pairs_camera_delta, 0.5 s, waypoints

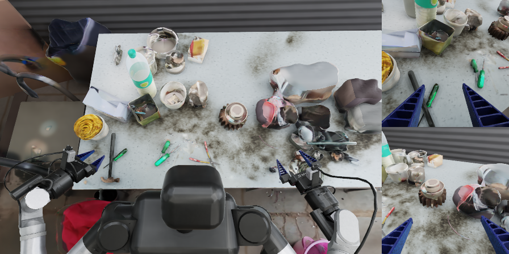R 411 125 920, -34 -76 56, 93 -35 10, 103. L -404 118 955, 47 -52 72, 88 34 -33, 58. Camera 1171, -1 -33 -94

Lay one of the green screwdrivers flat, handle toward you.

L: position x=+88 y=-19 z=+73 rotation rx=-38.5 ry=+33.1 rz=-9.1 grip=-20
